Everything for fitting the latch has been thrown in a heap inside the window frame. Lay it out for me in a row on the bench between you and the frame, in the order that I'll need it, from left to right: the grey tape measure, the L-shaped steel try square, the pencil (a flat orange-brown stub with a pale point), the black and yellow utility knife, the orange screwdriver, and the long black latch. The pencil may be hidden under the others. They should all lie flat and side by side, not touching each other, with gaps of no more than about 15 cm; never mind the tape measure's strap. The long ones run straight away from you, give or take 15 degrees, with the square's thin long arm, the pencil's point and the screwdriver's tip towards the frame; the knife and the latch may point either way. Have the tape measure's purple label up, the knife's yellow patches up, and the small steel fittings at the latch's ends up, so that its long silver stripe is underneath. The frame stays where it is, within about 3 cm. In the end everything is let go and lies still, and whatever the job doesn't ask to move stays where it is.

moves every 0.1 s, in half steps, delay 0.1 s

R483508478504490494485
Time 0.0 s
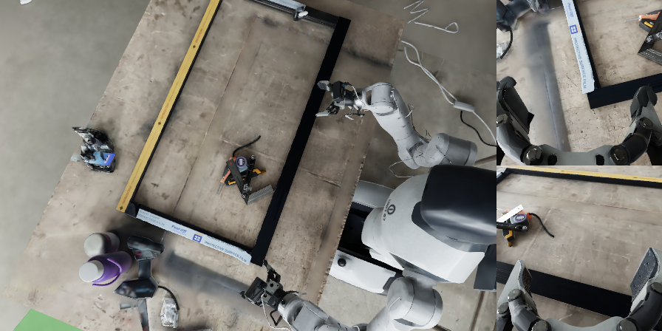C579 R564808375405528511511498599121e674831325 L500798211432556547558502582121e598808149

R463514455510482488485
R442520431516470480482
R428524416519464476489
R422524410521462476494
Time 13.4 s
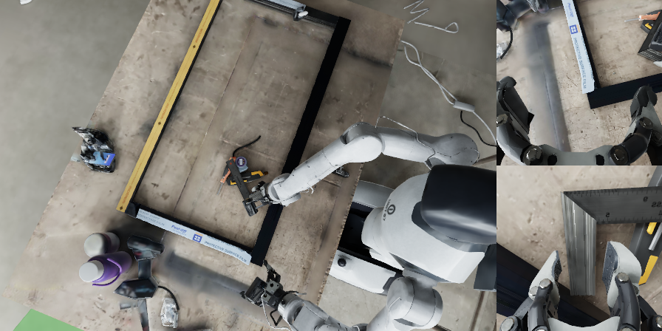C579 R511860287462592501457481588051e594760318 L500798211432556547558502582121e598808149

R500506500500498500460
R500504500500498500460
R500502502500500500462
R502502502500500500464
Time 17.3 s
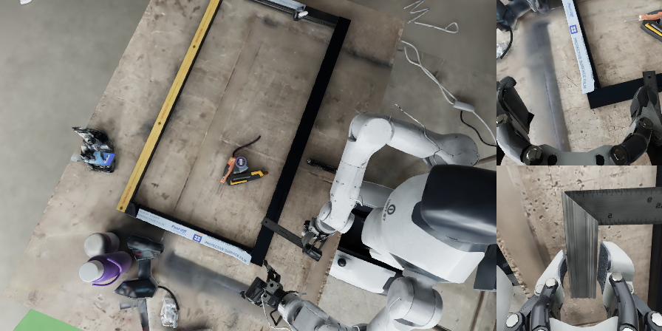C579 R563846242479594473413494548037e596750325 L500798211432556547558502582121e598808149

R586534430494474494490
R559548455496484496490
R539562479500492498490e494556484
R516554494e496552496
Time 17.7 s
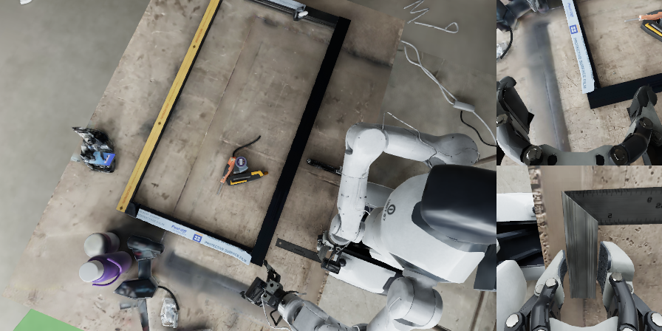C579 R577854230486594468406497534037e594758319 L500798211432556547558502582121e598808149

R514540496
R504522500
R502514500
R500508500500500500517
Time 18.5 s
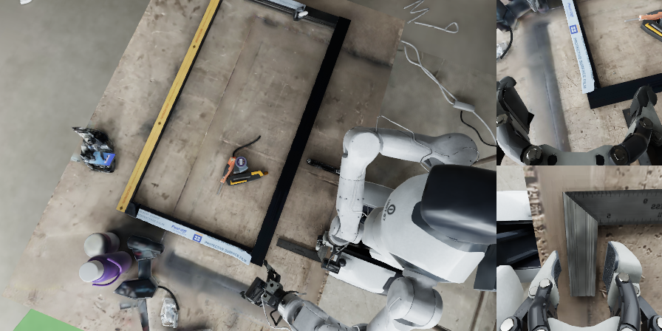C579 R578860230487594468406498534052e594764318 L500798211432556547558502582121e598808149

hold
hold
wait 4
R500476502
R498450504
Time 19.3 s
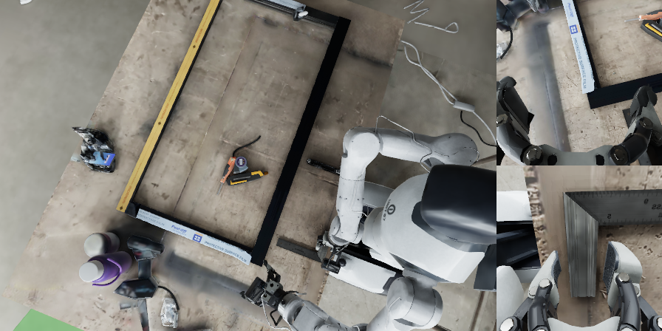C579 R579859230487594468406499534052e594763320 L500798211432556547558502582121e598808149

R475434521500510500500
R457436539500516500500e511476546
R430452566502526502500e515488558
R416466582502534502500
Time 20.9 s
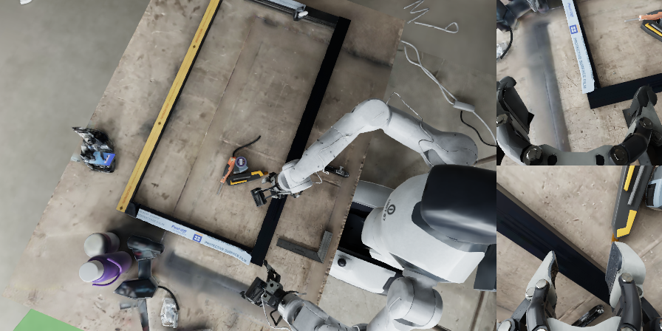C579 R519838293467594495464492593059e601761340 L500798211432556547558502582121e598808149

R428494572502530502500
R441494559502526502500
R469498529500512500500
R490500508
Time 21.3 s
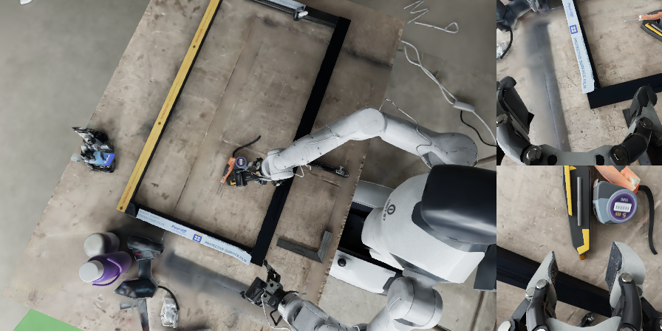C579 R505837308466594503484491598059e598763334 L500798211432556547558502582121e598808149

R500500496
R500498496
R500498496
R500498496
hold
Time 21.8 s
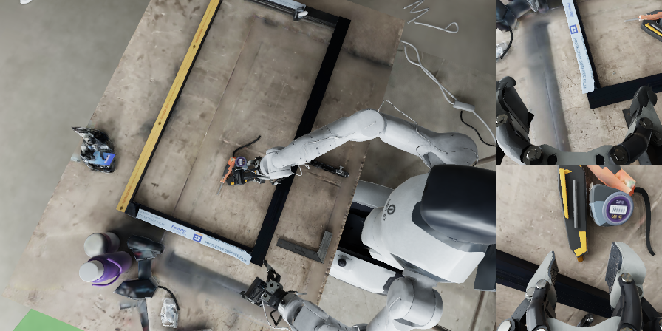C579 R505837308466594503484491598059e598764333 L500798211432556547558502582121e598808149

hold
hold
R502520500500502500495
R504542498500502498495
R508568500
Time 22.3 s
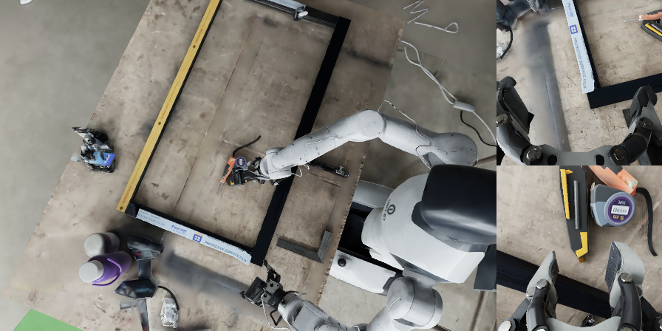C579 R506840307467594503485492598056e598766333 L500798211432556547558502582121e598808149

R506580502
R508578504
R506570504504500498500
R502552504
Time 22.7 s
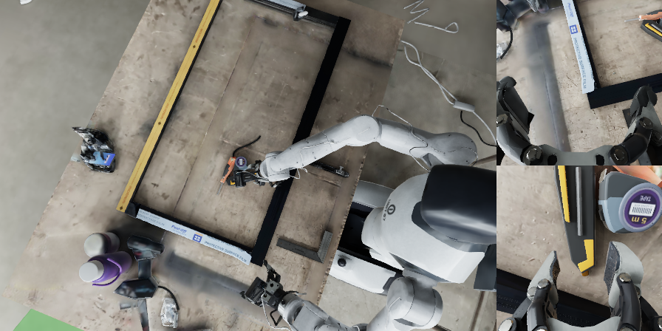C579 R506854307467594503485491598055e597772330 L500798211432556547558502582121e598808149

R502538502
R500522504
R502514504
R500506504500500500460
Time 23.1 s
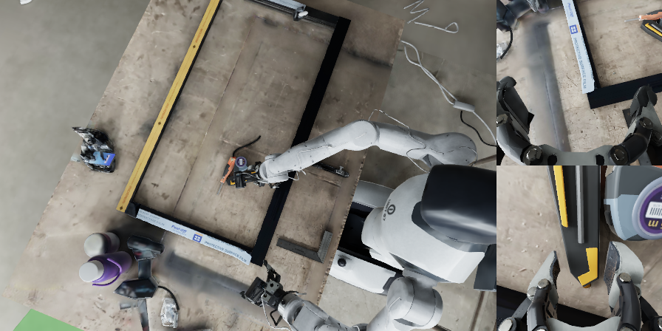C579 R507859307468595504485491598055e597775328 L500798211432556547558502582121e598808149

R500504504500500500460
R500502502500500500460
R500502500500500500468
R500502502500500500468
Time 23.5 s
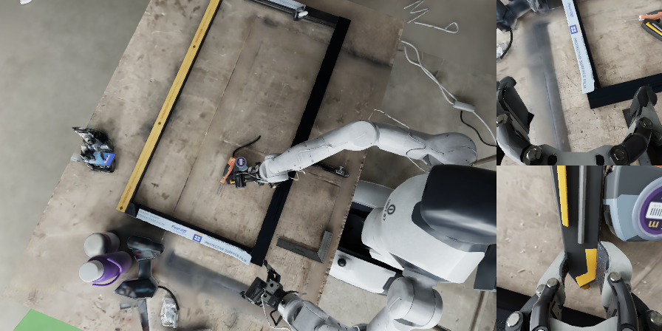C579 R506859308468595504484491598033e597775328 L500798211432556547558502582121e598808149

R500502502500500500468
R500486500
R502468500
R500444500
R498428500e505474526
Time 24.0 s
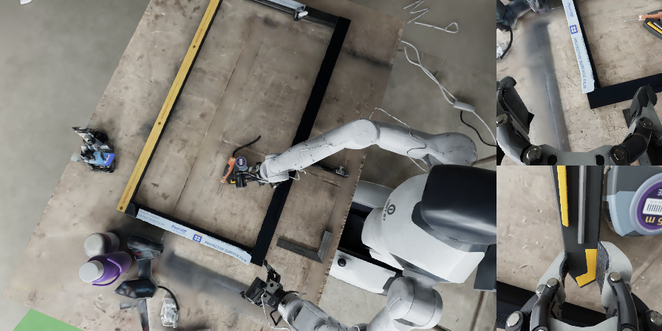C579 R507855308468595504485491598033e598773331 L500798211432556547558502582121e598808149

R508424496e509474534
R518426488
R522438487
R522448489
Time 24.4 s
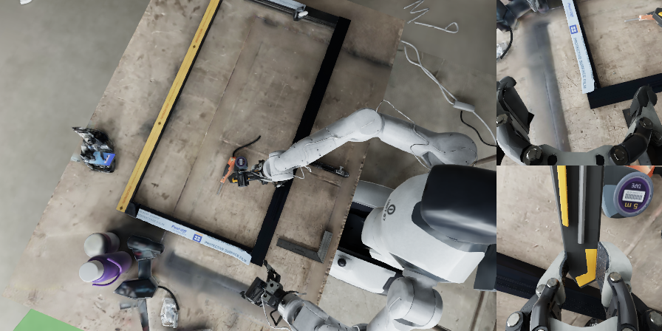C579 R510843307468595504485491598033e599769336 L500798211432556547558502582121e598808149

R514472494
R502486498
R498494500
R498494500
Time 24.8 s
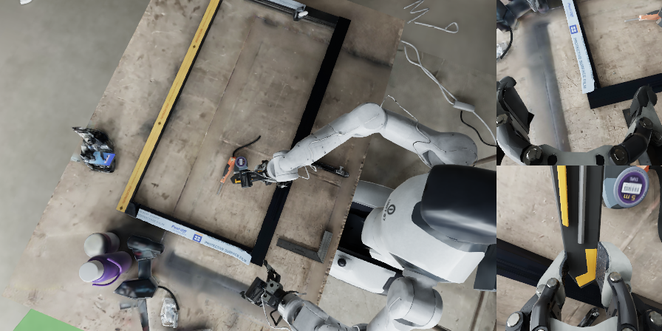C579 R513839306468595504484491598033e600766339 L500798211432556547558502582121e598808149

R498494500
R498494500
R498496500
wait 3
R512502492500480500490
R526504487500460500490
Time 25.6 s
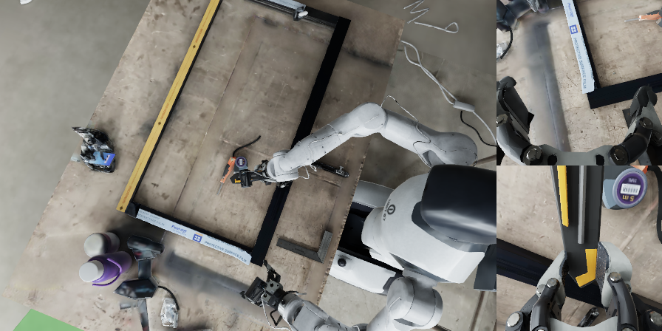C579 R513839305468595502482491598033e601765340 L500798211432556547558502582121e598808149

R540508485500442500490
R548512483498430500490
R552514481498424500490
R554514481498424500490e525514535
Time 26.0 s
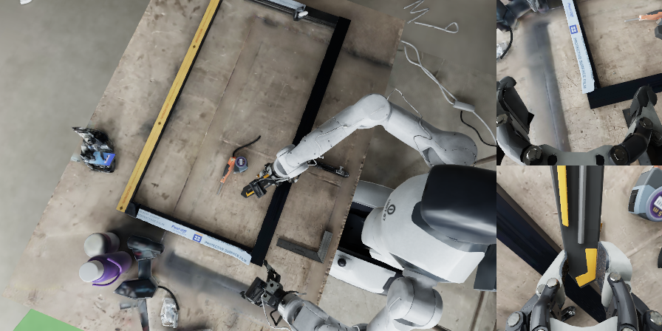C579 R522840300471594484435493575033e605765348 L500798211432556547558502582121e598808149

R554514481498424498490e519518524
R555514477496426498490
R553514475498426498490
R553516477500426498490
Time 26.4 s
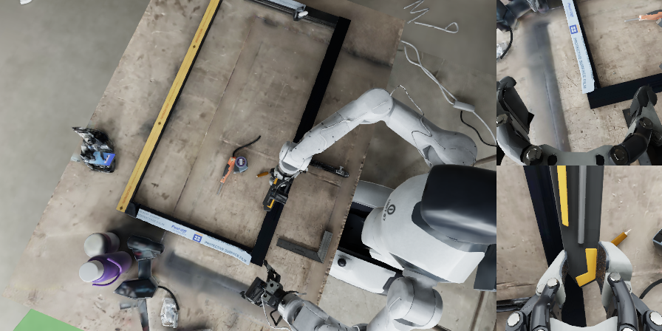C579 R532842295485594470404494528033e608766351 L500798211432556547558502582121e598808149

R553516479500426496490
R553516479498426496490
R551516477498428496490
R560512495506414496490e456342393
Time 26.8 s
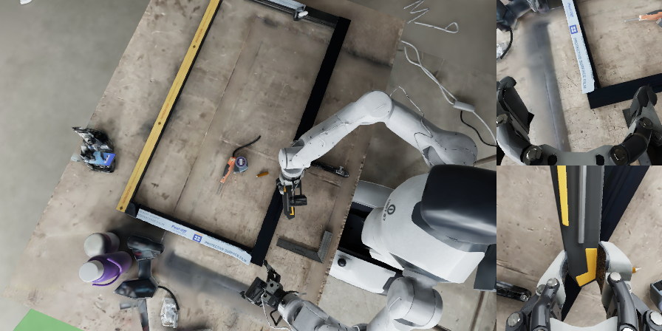C579 R539844288499593463401494488033e606763348 L500798211432556547558502582121e598808149

R574514508510400494490e464384397
R588514510510388492490e470420407
R598514508512380488490e474442407
R604514504514376488490e476452403
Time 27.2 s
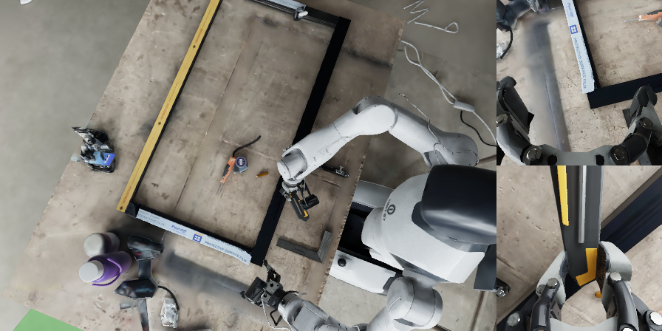C579 R545846283510593466415490448033e600748336 L500798211432556547558502582121e598808149

R602524502514386486490e478466407
R590534500512404488490e482484422
R552548499508454494490
R526558499504486498490
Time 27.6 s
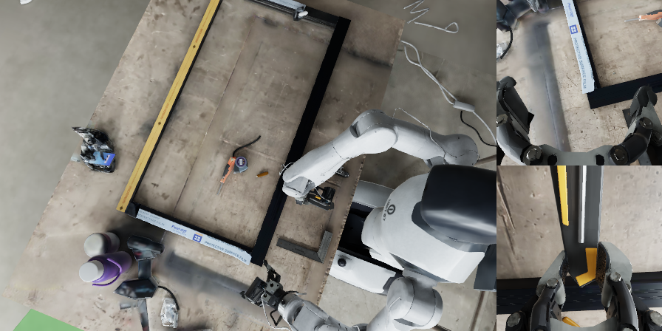C579 R560851281531594486464498407033e597744322 L500798211432556547558502582121e598808149

R520552500
R514538498
R504522502
R504516502
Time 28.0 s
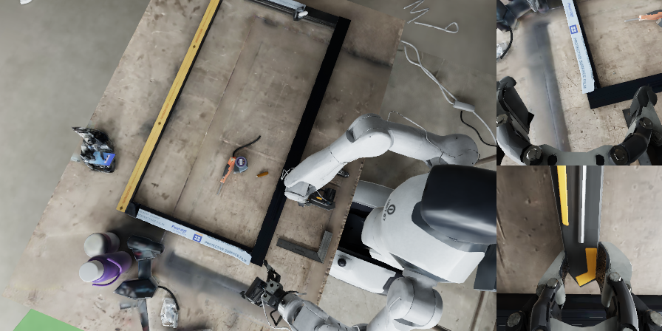C579 R563859280532594488468499405033e595748321 L500798211432556547558502582121e598808149

R502510504500500500517
R502506504500500500517
R504504504500500498515
R506504502
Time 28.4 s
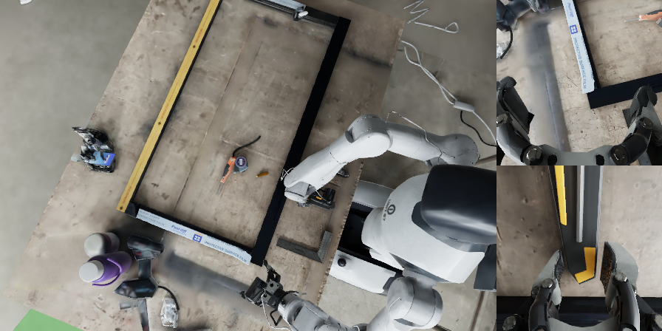C579 R563860280532594488468498405047e595749321 L500798211432556547558502582121e598808149

R504506504
R502504502
hold
hold
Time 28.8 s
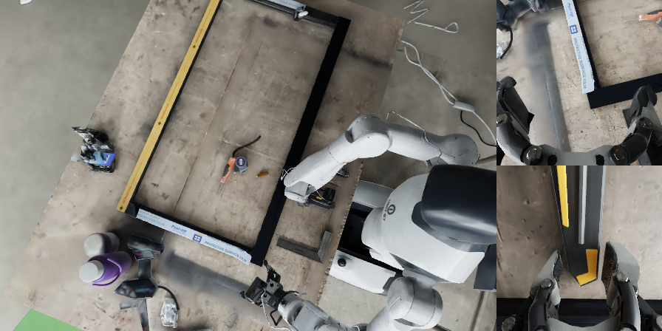C579 R563861281533594488468499405048e595748321 L500798211432556547558502582121e598808149

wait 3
R500474500 L492500490
R498448500 L483500478
R478432507502518506500 L471498463e499472472
R464434515504536510500 L467496457e497466466
R441450529506556514500 L465504447
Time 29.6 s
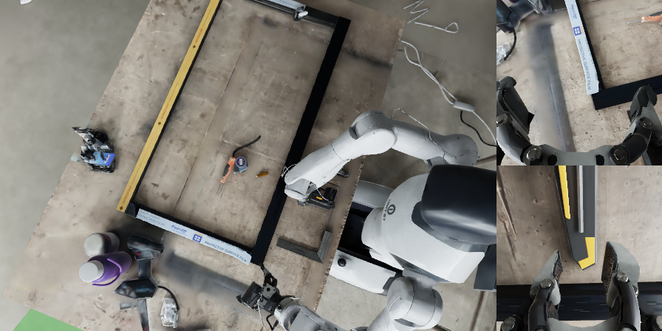C579 R560850283528595486456500410048e597743324 L495797205432556547558502581121e597805146

R427464534508570516500 L463504449
R423472538508576518500e515478524 L469500459
R423474536508576518500e512470502 L475496467
R421474548512578518500 L486496484e498482484
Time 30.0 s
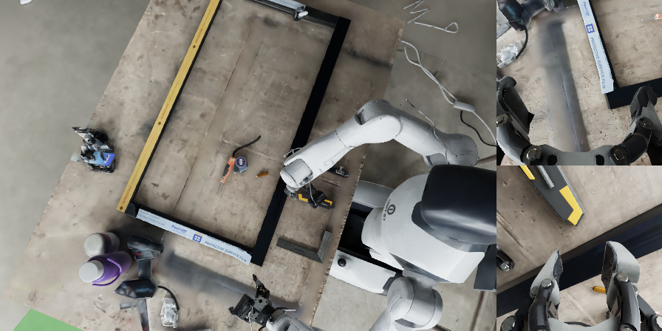C579 R547845289511598481420497440048e600739329 L490798198432557547558502581121e596802144

R421472548512578518500 L494496494e502482484
R421474548510576516500
R421476548506574516500 L502506500
R421480548496574516527
